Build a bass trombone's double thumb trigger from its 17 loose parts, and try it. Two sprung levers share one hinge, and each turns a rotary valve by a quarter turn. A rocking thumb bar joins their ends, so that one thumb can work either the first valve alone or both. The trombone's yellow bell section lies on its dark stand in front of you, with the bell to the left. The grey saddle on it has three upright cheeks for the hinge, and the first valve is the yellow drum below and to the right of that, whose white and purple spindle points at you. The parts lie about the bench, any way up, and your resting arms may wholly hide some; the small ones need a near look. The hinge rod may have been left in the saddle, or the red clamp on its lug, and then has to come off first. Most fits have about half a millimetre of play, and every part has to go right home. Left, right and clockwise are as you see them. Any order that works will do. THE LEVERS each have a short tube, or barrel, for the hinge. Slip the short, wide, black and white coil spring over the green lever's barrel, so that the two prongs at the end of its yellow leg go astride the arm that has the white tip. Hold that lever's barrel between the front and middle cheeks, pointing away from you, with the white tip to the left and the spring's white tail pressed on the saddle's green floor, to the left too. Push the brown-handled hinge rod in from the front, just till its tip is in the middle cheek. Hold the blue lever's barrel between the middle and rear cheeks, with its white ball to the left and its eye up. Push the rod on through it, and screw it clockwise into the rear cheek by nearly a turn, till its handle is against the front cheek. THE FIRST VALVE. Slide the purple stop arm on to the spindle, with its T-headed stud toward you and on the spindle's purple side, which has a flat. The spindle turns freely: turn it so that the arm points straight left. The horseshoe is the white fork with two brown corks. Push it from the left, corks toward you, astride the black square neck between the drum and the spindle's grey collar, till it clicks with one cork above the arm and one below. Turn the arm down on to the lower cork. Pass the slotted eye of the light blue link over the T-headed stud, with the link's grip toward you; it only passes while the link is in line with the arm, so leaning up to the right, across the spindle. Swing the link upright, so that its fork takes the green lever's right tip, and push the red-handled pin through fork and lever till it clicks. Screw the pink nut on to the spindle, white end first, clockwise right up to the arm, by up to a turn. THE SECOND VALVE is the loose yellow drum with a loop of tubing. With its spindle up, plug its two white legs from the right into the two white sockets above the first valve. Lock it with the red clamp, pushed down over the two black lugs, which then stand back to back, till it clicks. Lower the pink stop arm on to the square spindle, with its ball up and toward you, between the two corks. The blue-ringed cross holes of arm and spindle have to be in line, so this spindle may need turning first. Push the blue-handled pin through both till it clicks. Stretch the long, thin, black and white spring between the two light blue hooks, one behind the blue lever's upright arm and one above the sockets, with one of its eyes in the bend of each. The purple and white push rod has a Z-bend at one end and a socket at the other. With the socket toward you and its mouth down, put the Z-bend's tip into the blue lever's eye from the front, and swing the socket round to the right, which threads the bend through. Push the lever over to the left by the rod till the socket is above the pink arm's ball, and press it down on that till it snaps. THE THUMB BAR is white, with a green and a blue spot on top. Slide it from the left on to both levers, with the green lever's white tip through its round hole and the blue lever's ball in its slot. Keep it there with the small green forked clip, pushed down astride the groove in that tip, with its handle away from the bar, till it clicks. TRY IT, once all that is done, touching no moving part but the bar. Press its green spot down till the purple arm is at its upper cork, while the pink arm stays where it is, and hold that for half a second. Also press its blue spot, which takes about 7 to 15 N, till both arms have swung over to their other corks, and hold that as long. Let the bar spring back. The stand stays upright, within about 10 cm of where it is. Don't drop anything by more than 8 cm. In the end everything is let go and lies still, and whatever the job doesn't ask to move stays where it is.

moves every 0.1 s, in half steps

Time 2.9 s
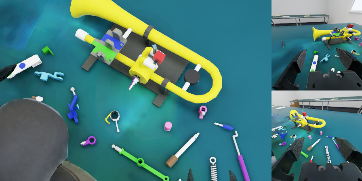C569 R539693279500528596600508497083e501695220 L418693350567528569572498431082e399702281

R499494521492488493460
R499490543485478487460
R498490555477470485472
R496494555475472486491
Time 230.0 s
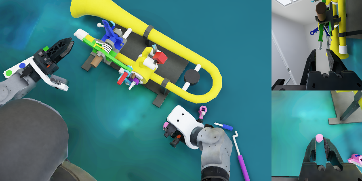C569 R520732314443570542560501580017e534679254 L459700361575485565501598522027e394692299

R500454500
R496436502
R494430505
R494454505
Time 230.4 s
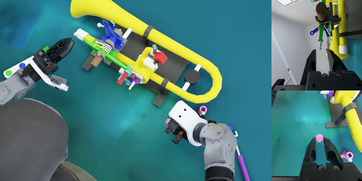C569 R520723314444571542560501580017e536674252 L459700361575485565501598522027e394692299

R496476504
R497492504
R499494503
R499494503
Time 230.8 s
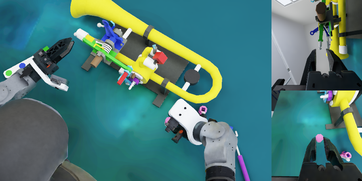C569 R520721314443571542560501580017e536673252 L459700361575485565501598522027e394692299

R499494503
hold
hold
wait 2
R500496500498488487490
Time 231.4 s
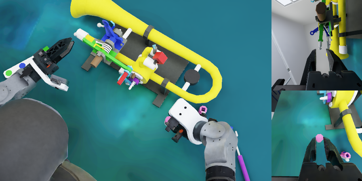C569 R520720315443570543560501580017e536673253 L459700361575485565501598522027e394692299

R500490500495476476490
R503492496490468467490
R502498490487470464490
R500502491490470462490
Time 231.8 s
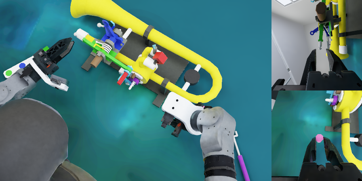C569 R519717316449580531545494589017e537670257 L459700361575485565501598522027e394692299

R495504494492470462490
R488506499498472461490
R480508501502474459490
R472510503506474459490
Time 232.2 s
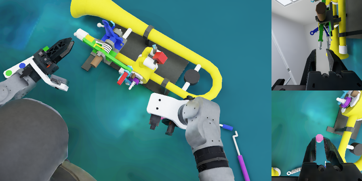C569 R516716315464591522526487596017e537668260 L459700361575485565501598522027e394692299

R469512509511474459490
R465512511511474459490
R465512511513476460490
R467510510513474460490
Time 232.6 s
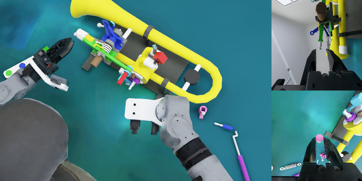C569 R508718317481595524506477597017e536668265 L459700361575485565501598522027e394692299

R467510510513474460490
R467508510513472460490
R468510507512472461490
R468508507510470462490
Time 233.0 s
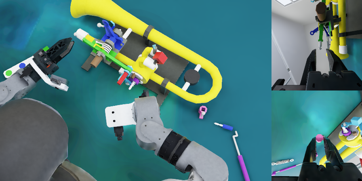C569 R501718318497596528482472594017e532669274 L459700361575485565501598522027e394692299

R468508507510470462490
R470508506511468463490
R471508505511468463490
R476504505509468464490
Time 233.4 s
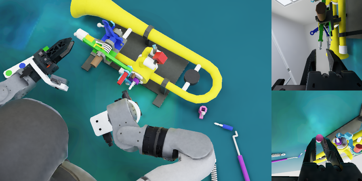C569 R495719319511593534458474587017e527668284 L459700361575485565501598522027e394692299

R476502505509466464490
R480502505508464467490
R482500504506464468490
R483500506506464468490e456470538
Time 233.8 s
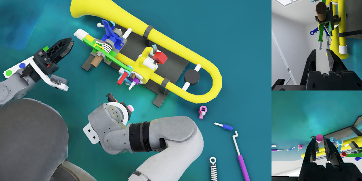C569 R491719320521589540436481575017e520665291 L459700361575485565501598522027e394692299

R482500509508464467490e449468541
R488506508511470463490
R495510507512476462490
R497506521521480462490
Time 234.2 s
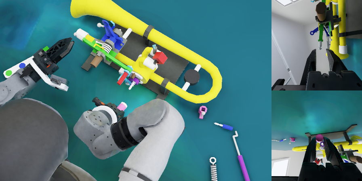C569 R488719321531581550421492561017e509661298 L459700361575485565501598522027e394692299

R503504528525484461490
R508502530520490472490e442496518
R514498529514494484490e472490507
R520502521507500492490
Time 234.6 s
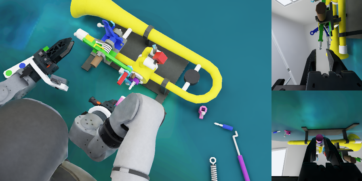C569 R489719325538571559417498556017e501660301 L459700361575485565501598522027e394692299

R513504516504498496490
R510502515502496495490
R509502513502496495490
R507502514502496495490
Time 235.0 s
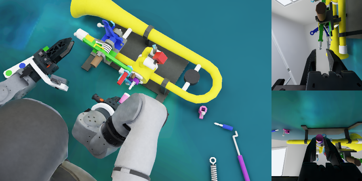C569 R491720328540569560417499556017e502660300 L459700361575485565501598522027e394692299

R504502513503496496490
R502502508e492496502
R500504504e490496503
hold
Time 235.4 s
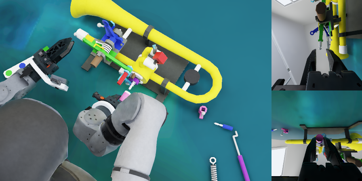C569 R491720329540569560417499555017e502660300 L459700361575485565501598522027e394692299

R504502503
hold
hold
hold
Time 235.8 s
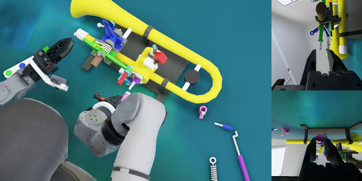C569 R492720329540569560417501555017e501660300 L459700361575485565501598522027e394692299

R497498504
R496498502
hold
hold
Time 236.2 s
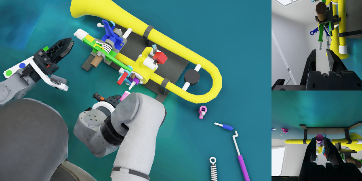C569 R491720329540568561416500554017e502660300 L459700361575485565501598522027e394692299

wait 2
R499500503495498503490
R497502504489496505490
R496502500489498505490
R496504497493500504490
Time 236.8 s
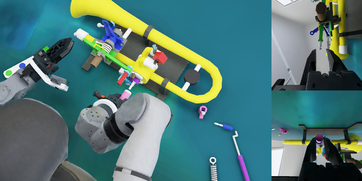C569 R491720330537571560415500553017e504659300 L459700361575485565501598522027e394692299

R498502496
hold
hold
R501502497506502495490
R498502496514502488490
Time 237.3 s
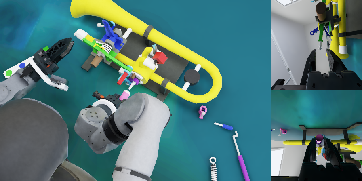C569 R490720329538570560415500553017e503659300 L459700361575485565501598522027e394692299

R504500503513500491490
R511496513509502496490
R512498510
R506500508
